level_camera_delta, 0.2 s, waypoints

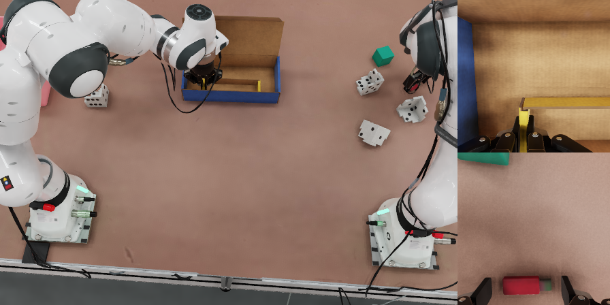R 699 1156 768, 0 100 0, 88 0 48, 77. L -70 1123 736, 0 100 0, 100 0 -3, 10. Camera 1166, 1 92 39, 100 -2 0

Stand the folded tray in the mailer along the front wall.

R500501499500500500501 L500516499500500499490
